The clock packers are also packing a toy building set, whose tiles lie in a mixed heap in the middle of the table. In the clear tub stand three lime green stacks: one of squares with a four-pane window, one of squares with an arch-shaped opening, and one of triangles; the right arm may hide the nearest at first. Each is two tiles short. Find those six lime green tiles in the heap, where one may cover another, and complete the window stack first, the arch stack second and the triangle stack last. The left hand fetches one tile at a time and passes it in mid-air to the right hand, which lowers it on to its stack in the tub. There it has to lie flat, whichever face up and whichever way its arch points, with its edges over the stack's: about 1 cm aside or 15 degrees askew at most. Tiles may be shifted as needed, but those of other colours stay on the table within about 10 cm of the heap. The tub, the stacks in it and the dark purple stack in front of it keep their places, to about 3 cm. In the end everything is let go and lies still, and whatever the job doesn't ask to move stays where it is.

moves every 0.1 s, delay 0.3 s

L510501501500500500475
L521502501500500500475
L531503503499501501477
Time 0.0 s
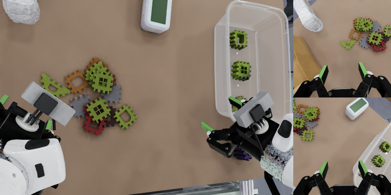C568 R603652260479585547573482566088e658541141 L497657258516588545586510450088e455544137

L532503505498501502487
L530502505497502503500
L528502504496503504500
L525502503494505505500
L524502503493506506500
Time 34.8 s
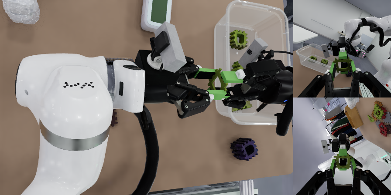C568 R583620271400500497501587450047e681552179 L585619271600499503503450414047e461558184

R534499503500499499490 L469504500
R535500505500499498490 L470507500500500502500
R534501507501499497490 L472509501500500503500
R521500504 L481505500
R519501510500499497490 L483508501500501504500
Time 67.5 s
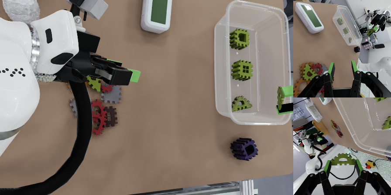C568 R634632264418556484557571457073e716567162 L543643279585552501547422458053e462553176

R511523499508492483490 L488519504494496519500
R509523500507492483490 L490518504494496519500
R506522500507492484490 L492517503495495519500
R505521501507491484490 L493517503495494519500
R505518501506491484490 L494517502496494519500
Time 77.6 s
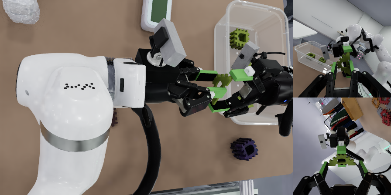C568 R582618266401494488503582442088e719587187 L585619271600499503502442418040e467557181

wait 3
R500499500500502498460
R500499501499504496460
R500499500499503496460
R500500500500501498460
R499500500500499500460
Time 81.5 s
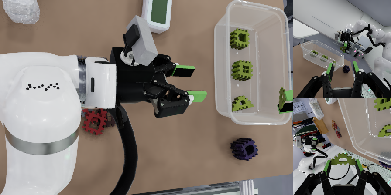C568 R637635264420558486559575471073e712563160 L574620271600500504503442418060e464554177

R509525499506494482490 L496500498
R507523500506493483490 L496500498
R506522500505492483490 L496500498
R505520501505492483490 L495500499
R504519501505492482490 L496500499
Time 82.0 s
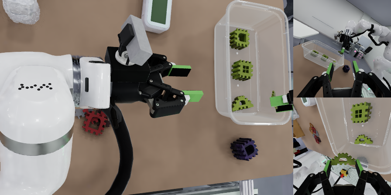C568 R642648263445582486583554488073e701555161 L571619271600500504503442418060e463554177

R503517501504492483490 L496500498
R503517501504492483490 L496499498
R504515501503493483490 L496499498
R504515500503493483490 L496500498
R503513501502494486490 L497500498
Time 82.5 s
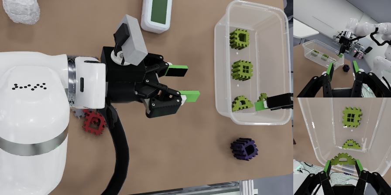C568 R644657263475596487596526507073e686548164 L570620271600500504503443418060e463553176

R502511501501496490490 L497500499
R503507501501498495490 L498499499
R503506501501498497490 L498500498
R503507501500498498490 L498500498
R502508500500499497490 L498500498
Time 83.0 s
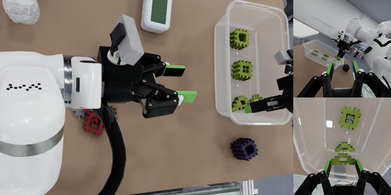C568 R645663263498599489598503517073e672545166 L568619271600500504503443418060e462553176

R500507502 L497499499
R501507501 L497500499
R502507501 L498500499
R502503500
hold
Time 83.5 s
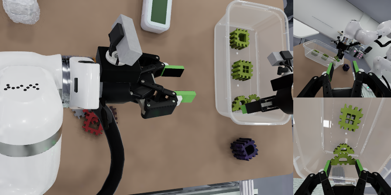C568 R645666263502599489598500519073e668545167 L568619270600500504503443418060e462553176

hold
hold
hold
hold
hold
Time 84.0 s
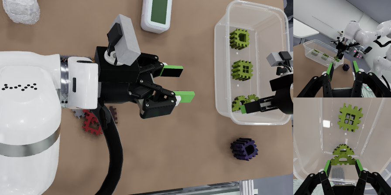C568 R645667263502599490598500519073e667545167 L567619270600500503503442418060e462553176

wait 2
R500506501
R500511501
R499514501
R500513501
R501512502
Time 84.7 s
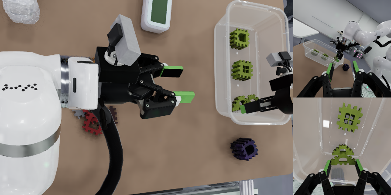C568 R646669264502599490598500519073e668545168 L567619270600500503503442418060e462553175

R501511501
R500506501
R500506500
R500507500
R500507500
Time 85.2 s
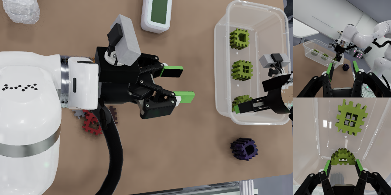C568 R646674264501599490598501519073e671547172 L567619270600500503503442418060e462553175

R500507500
R500507500
R499505500
R500503500
hold
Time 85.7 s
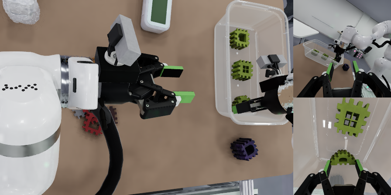C568 R646677264502599490598500519073e673548174 L567619270600500503503442418060e462553175

hold
hold
R500501500500500500515
R500501500501500500515
R500491500501500500515
R500480499500500500509
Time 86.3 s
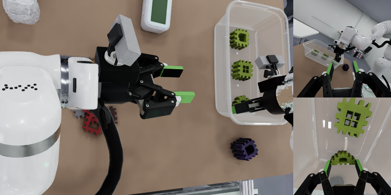C568 R646678264502599490598500519073e672547173 L567619270600500503503442418060e462553175

R500469500
R499466501
R500469503
R500471504
R499474506
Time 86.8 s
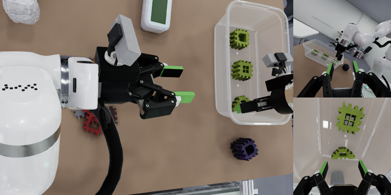C568 R646668264502600491598500519088e668545169 L567619270600500503503442418060e462553175

R500476507501500500500
R499480508
R498481508501500500500
R501482508502500500500
R499484508503500501500
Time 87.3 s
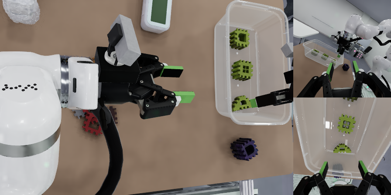C568 R645655268501600492598500519088e670544165 L567619270600500503503442418060e462553175

R500486507
R500487508502500500500e500500498
R499487508503500500500
R499489506
R500490505502500500500
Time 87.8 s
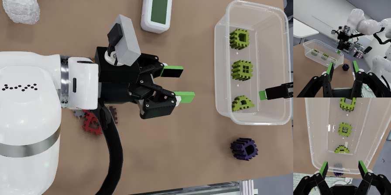C568 R646647273500600496598500518088e673545164 L567619270600500503503442418060e462553175

R500489506
R499490505
R499491505500500500500
R499495503
hold
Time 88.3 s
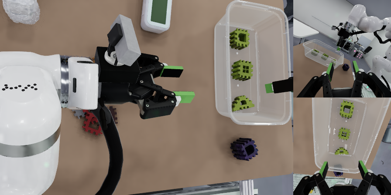C568 R646642276500600500598500518088e673545164 L567619270600500503503442418060e462553175

hold
hold
hold
hold
hold
hold
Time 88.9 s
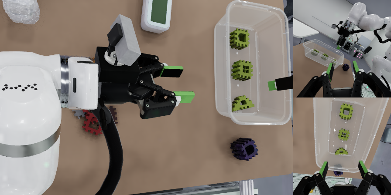C568 R646640277500600500598500518088e672545164 L567619270600500503503442418060e462553175

hold
hold
hold
hold
hold
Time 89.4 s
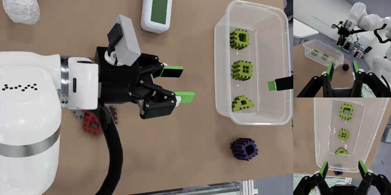C568 R645640277500600500598500518088e672544164 L567619270600500503503442418060e462553175

hold
hold
hold
hold
hold
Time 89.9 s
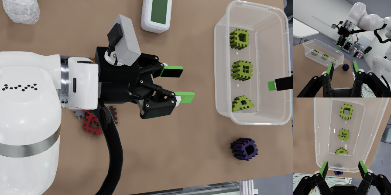C568 R645640277500600500598500518088e672544164 L567619270600500503503442418060e462553175

done
